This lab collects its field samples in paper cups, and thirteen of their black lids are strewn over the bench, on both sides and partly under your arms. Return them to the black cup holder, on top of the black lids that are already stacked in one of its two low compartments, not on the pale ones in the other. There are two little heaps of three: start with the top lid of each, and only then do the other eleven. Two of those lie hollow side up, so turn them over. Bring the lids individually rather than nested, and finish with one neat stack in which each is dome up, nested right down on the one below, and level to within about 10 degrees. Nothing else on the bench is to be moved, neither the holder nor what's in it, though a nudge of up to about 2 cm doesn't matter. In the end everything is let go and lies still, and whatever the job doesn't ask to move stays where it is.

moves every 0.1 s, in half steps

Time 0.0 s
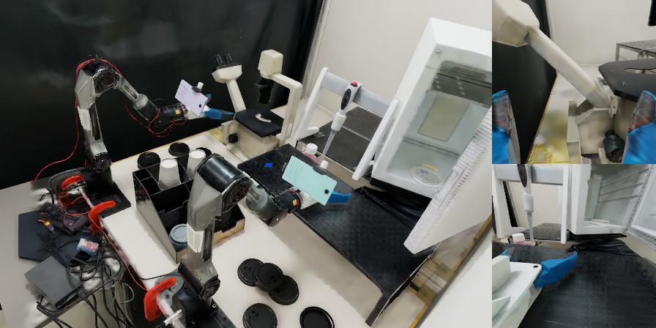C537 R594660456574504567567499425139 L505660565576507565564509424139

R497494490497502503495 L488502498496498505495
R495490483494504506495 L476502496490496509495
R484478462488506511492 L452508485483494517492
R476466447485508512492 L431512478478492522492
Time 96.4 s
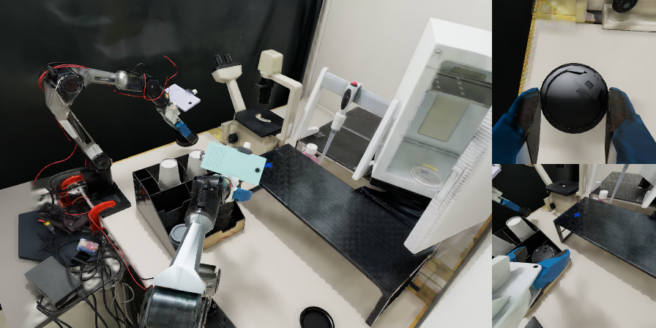C537 R516662438525553581594506467098 L472684539545580539567499426076

R629482397538560484500 L590374424515536482500
R633496392531568479500 L595380410510538484500
R633510388522572478500 L595386400507538487500
R623520384510572482500 L588400387503538491500
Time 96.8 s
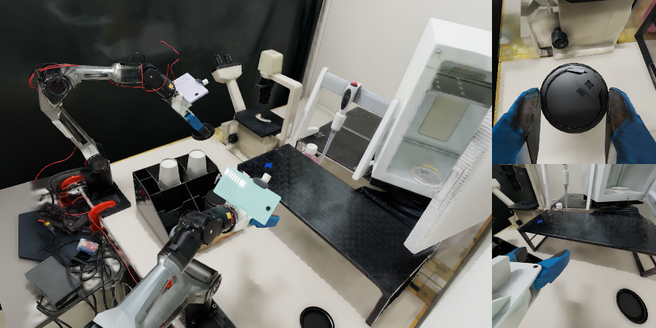C537 R538662419560538571575505434098 L489665523560573532549498413076

R616526382503572486500 L583410379502538494500
R604536378498570495500 L574424369501540498500
R598542373493570502500 L569438363499540502500
R589550368488568515500 L558458353498542506500
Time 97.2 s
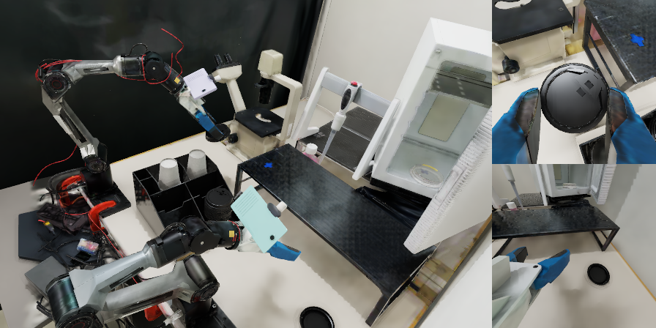C537 R555669398583539539541503409098 L502652500568572516527497404076

R584558362486566527500 L552470346499542510500
R579568365491560539500 L537496341499540515500
R578570368494554547500 L527514340500540519500
R572580392500542549500 L511544355502536524500
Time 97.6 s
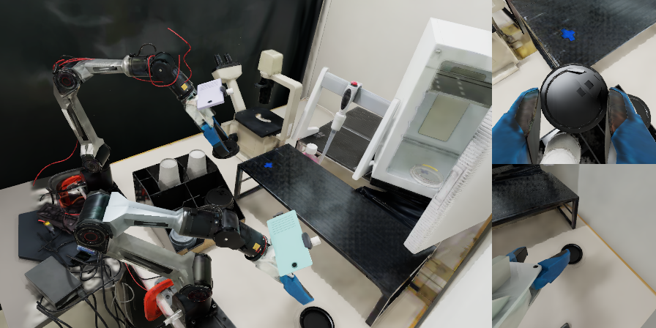C537 R566683375577563506506502400098 L509652472564577498502496400076

R567592405504534550500 L499562370503532527500
R554588426502526543500 L488568407506524525500
R542580441503518535500 L485566435507518524500
R526548467502510518500 L490538469504510514500
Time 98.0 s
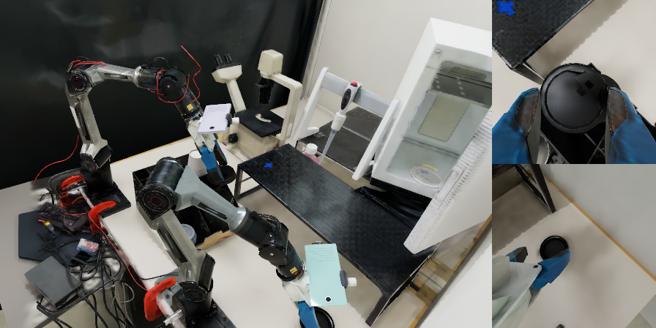C537 R574698365557582498491504400098 L507663456552585491488497401076

R516520480500506506500 L497516490502504505500
R509502493
R508498494
R506498496
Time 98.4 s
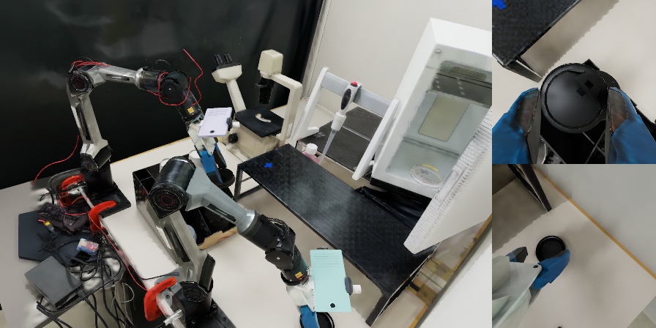C537 R574699364556583497489504401098 L506664455551586491487497401076

R506498496
R506498496
R505498498
hold
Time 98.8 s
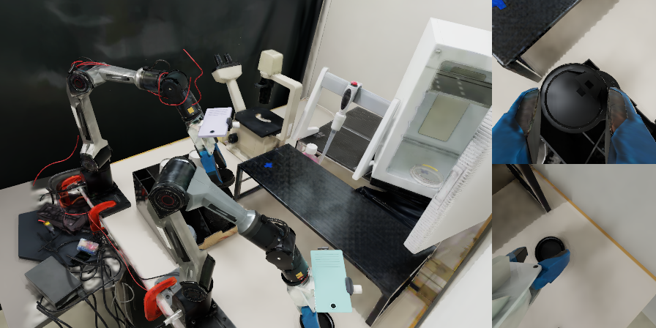C537 R575699363556583497489504401098 L506664455551586491487497401076

hold
hold
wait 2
R498516499501500504500 L502506484501504503500
R498532499502500511500 L502512465503510503500
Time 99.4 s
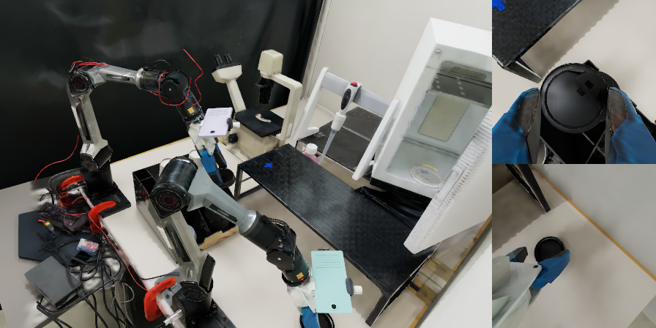C537 R575700363555583497489504401098 L507664454551586491486498401076

R497538501502500513500 L501526449504514508500
R499536502502498513500 L499538442503514510500
R499528502502500511500 L498542457502510511500
R500522500501500509500 L497540471502506511500
